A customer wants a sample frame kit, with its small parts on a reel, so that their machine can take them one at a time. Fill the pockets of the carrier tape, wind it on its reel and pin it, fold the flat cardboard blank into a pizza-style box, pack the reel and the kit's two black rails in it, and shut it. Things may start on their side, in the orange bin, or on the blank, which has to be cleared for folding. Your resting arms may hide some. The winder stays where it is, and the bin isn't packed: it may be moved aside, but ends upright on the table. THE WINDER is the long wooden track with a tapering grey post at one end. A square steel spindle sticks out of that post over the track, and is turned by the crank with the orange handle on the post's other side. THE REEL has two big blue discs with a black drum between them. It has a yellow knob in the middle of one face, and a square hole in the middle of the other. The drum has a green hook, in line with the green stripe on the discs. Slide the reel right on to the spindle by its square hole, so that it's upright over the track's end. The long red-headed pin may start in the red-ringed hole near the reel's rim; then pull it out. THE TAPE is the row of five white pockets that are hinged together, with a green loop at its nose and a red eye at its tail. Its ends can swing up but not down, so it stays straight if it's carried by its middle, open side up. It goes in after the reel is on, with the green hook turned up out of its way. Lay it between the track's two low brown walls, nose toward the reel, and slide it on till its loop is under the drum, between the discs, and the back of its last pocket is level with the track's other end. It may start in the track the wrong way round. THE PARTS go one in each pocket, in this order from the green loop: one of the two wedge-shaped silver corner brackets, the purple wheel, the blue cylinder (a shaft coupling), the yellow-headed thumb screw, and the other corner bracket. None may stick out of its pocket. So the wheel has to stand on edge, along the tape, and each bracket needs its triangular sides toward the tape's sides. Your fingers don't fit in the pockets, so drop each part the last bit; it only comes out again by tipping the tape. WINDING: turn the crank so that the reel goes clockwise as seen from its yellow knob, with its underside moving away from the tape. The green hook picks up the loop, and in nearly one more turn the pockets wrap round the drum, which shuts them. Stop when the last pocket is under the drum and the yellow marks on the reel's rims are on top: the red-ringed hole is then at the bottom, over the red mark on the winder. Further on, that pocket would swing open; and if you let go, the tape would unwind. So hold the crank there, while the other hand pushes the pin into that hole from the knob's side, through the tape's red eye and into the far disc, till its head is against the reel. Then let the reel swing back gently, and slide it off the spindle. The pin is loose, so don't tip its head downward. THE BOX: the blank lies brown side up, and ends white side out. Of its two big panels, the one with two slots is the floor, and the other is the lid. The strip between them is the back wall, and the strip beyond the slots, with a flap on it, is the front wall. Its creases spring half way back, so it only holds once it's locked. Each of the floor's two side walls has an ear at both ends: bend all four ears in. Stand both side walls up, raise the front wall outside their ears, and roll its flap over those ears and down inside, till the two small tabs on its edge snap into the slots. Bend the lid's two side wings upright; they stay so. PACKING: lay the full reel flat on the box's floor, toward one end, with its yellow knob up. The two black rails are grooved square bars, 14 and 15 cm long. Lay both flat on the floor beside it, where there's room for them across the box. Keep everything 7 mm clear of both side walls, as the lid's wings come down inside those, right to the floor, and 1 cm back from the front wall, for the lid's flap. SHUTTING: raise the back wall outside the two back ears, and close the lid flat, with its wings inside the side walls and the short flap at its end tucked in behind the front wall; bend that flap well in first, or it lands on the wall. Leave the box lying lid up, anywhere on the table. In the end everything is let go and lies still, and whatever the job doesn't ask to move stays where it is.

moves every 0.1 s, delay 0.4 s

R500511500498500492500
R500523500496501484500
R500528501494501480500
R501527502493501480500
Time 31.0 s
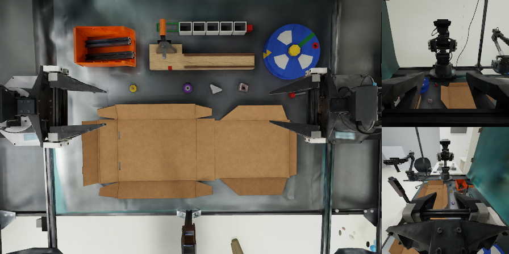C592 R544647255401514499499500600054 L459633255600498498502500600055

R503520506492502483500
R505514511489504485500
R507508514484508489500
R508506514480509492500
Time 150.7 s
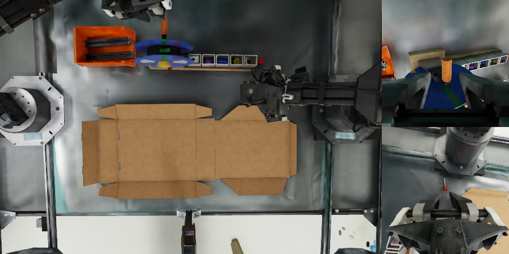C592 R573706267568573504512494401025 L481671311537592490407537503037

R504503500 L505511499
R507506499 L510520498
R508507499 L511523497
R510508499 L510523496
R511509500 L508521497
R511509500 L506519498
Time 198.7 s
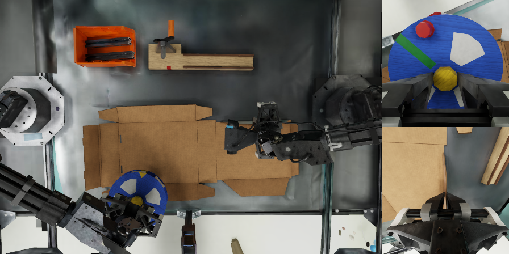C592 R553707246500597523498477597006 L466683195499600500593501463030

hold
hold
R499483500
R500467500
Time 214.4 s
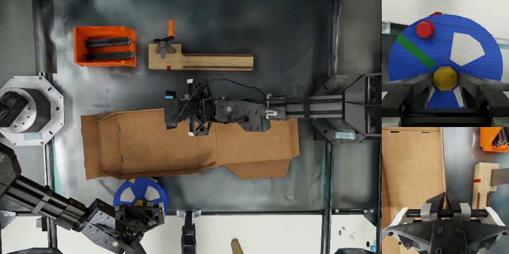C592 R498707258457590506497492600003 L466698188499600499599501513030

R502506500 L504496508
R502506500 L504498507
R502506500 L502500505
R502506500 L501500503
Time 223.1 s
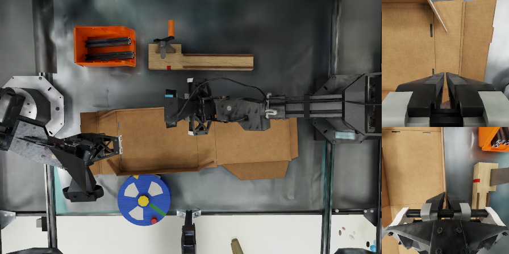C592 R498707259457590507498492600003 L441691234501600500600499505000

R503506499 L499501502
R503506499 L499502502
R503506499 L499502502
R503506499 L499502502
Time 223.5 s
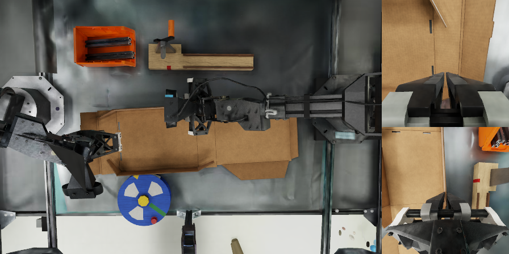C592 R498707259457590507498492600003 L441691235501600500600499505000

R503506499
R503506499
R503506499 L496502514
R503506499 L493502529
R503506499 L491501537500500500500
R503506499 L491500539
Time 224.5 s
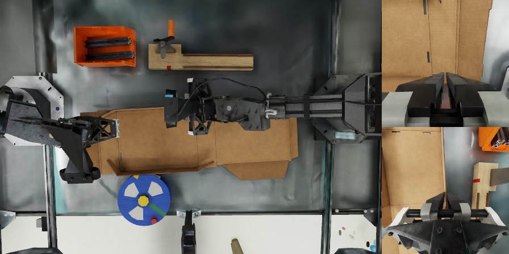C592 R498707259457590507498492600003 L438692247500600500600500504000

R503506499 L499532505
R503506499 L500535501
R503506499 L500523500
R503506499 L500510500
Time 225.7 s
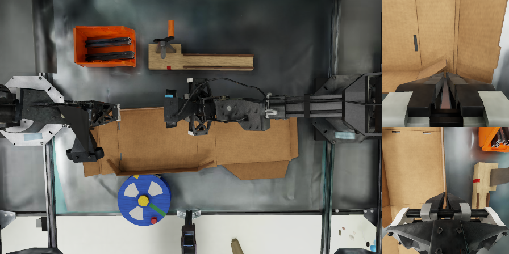C592 R498707259457590507498492600003 L437706251499600500600501505000

R503506499 L517497490
R503506499 L510497494
R503506499 L503480496
R503506499 L498463497
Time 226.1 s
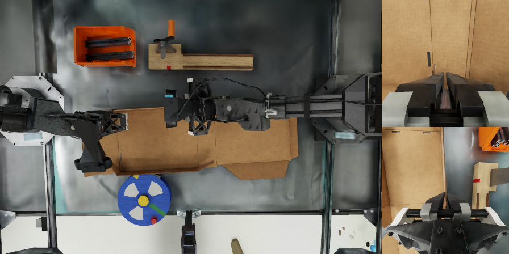C592 R498707259457590507498492600003 L442706247499600500600501505000

R503506499 L492457491500500494500
R503506499 L486460486500500490500
R503506499 L479473478501501485500
R503506499 L472485475501501482500
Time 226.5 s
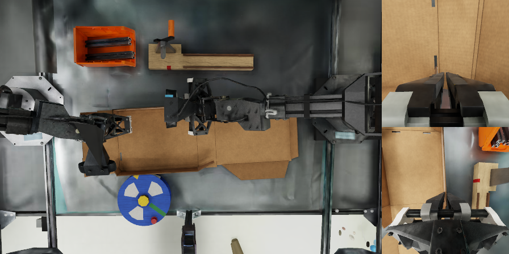C592 R498707259457590507498492600003 L443701246498600500600502505000

R503506499 L480494481501503487500
R503506499 L481496482501503487500
R503506499 L481496484501500486500
R503506499 L481496481501503487500
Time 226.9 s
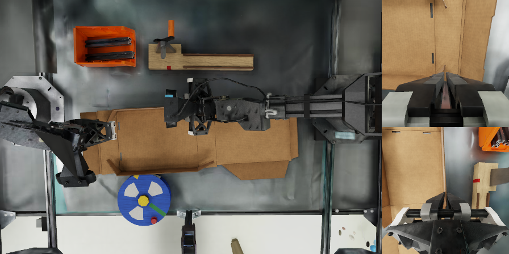C592 R498707259457590507498492600003 L436690240514599501599486507000

R503506499 L483501487501503490500
R503506499 L485506494501502492500
R503506499 L487507497501501493500
R503506499 L490506497501502494500
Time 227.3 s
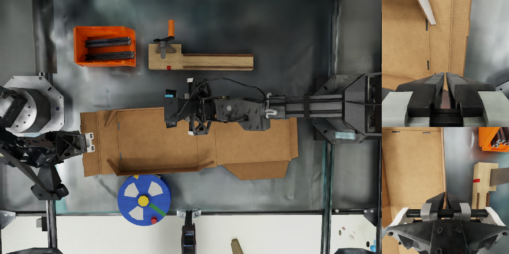C592 R498707259457590507498492600003 L429689233529596501595471506000

R503506499 L492505498501502495500
R503506499 L494504498501501496500
R503506499 L494504498501501497500
R503506499 L494504497501501497500
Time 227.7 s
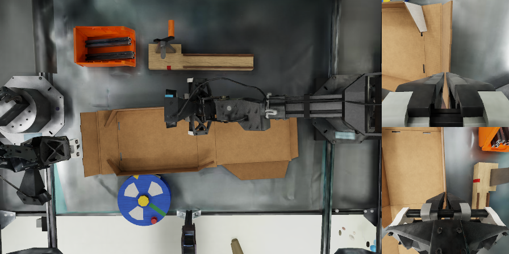C592 R498707259457590507498492600003 L424691232537593501593463506000

R503506499 L494504498501501496500
R503506499 L496503498501501497500
R503506499 L498501499
R503506499
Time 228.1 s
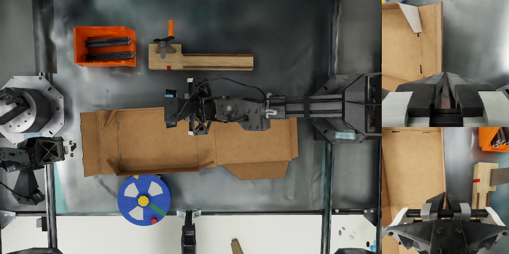C592 R498707259457590507498492600003 L421692231540592501591460506000

R503506499
R503506499
R503506499 L502500499
R503506499
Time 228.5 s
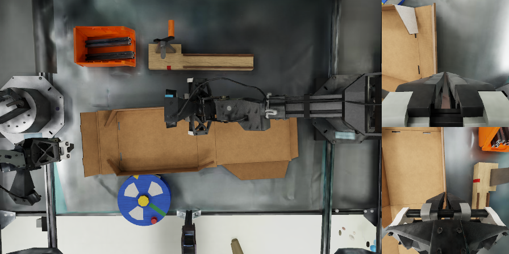C592 R498707259457590507498492600003 L420693231542591501591458505000

R503506499
R503506499
R503506499
R503506499
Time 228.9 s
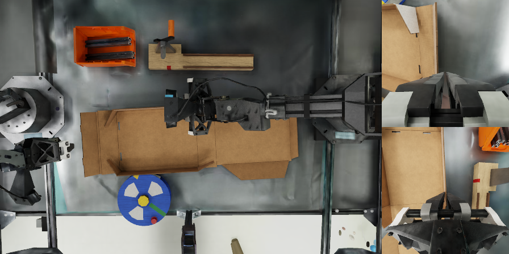C592 R498707259457590507498492600003 L420693231542591501590458505000

R503506499
R503506499 L500514500
R503506499 L499527501
R503506499 L498536502
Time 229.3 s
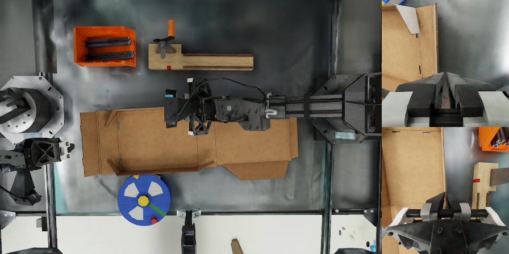C592 R498707259457590507498492600003 L420693231542591502590458505000

R503506499 L499538502
R503506499 L499525501
R503506499 L499511501
R503506499 L507504502
R503506499 L514504502
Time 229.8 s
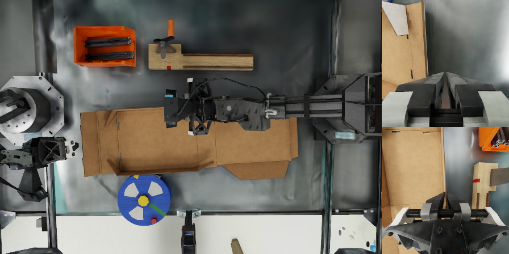C592 R498707259457590507498492600003 L420704231543590502590457506000

R503506499 L519504504500499499500
R503506499 L521503502
R503506499 L523502500500500495500
R503506499 L524501499499500492500
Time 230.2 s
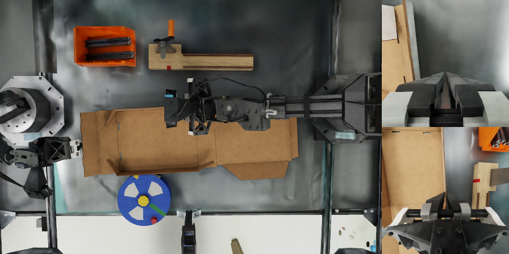C592 R498707259457590507498492600003 L421707231542591501590458504000

R503506499 L522498498499501492500
R503506499 L520496500500501494500
R503506499 L518493500500500496514
R503506499 L517491500499499496507
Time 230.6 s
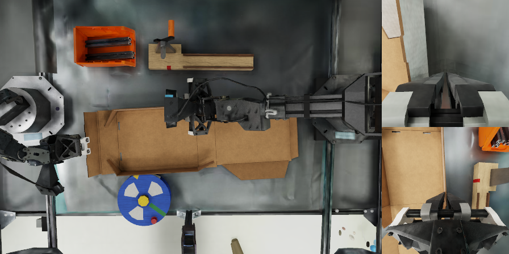C592 R498707259457590507498492600003 L429709232546589502589454504000

R503506499 L515491499499499493511
R503506499 L515490500500499489508
R503506499 L515492500500499487523
R503506499 L512494500502501486519
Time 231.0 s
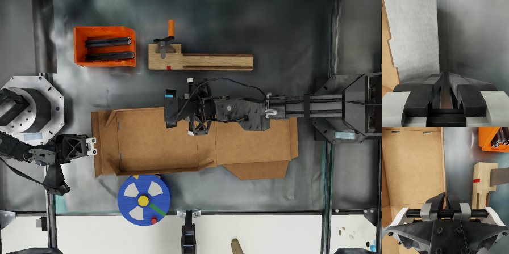C592 R498707259457590507498492600003 L433709232550586502586450503008

R502505499 L509489501502502491524
R503506499 L505483502502502495516
R503506499 L509483503500500498509
R503506499 L513486502
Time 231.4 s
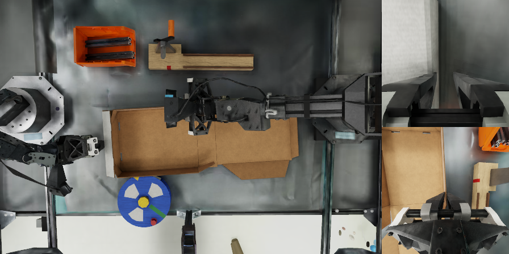C592 R498707259457590507498492600003 L438707232562579502579438506029

R503506499 L513490501498497498500
R503506499 L512492501498498498500
R503506499 L512493500
R503506499 L513494500
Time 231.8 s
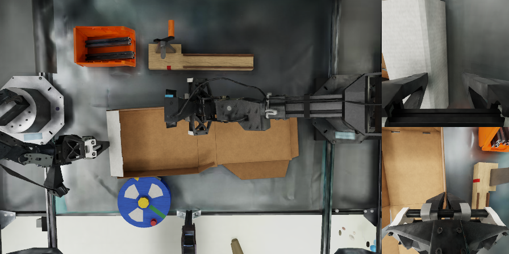C592 R498707259457590507498492600003 L440703232564577502577436501043

R503506499 L513494500
R502505499 L513494500
R503506499 L510494500
R503506499 L507495500
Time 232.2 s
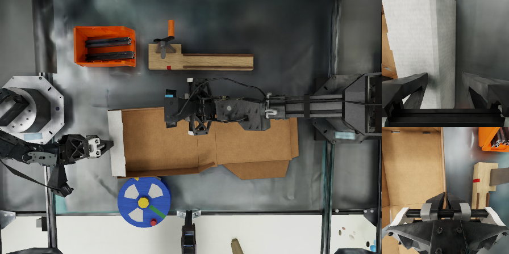C592 R498707259457590507498492600003 L443702232564577502577436502043

R502505499 L505496501
R502505499 L505495500
R503506499 L504495500
R503506499 L504495500
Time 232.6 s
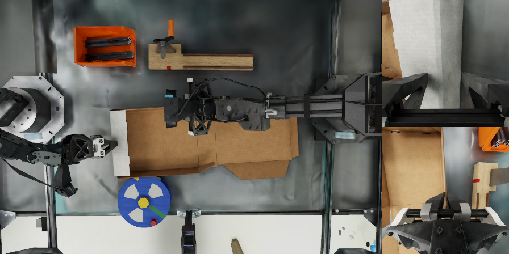C592 R498707259457590507498492600003 L445702232564577502577436502044

R503506499 L503496501
R502505499 L503497500
R503506499 L501498500
R503506499
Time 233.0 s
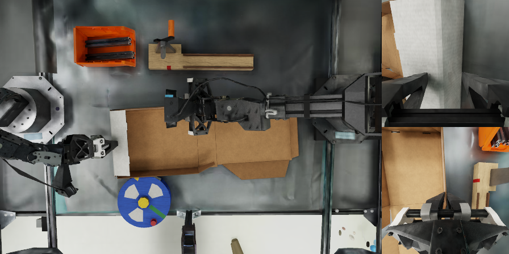C592 R498707259457590507498492600003 L445702232564577502577436502044

R503506499
R503506499
R503506499
R503506499 L505500500500500504500
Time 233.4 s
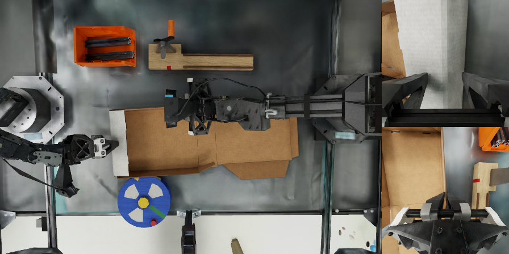C592 R498707259457590507498492600003 L446701233565576502576435503044

R502505499 L510499500500499508500
R502505499 L511500501499498512500
R503506499 L510502501498497514500
R503506499 L508504500497496516500
R502505499 L506505500496496517500
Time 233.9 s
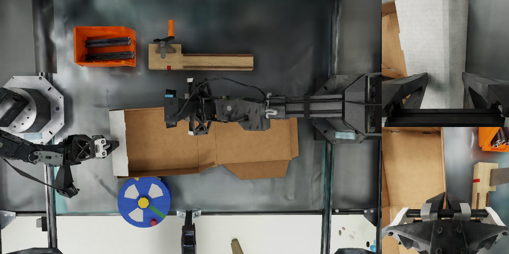C592 R498707259457590507498492600003 L447700232562579502579438501044

R502505499 L502506500496496518495
R503506499 L500508499496496518495
R503506499 L498509499497497518500
R503506499 L497510500497497519500
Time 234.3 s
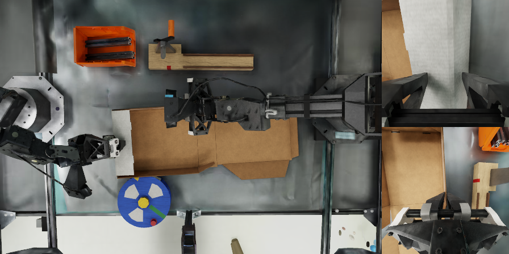C592 R498707259457590507498492600003 L450701233546589503589454501044

R503506499 L497510499497497518500
R502505499 L498510499498497516500
R502505499 L497511500498498514500
R503506499 L496511500499499512500
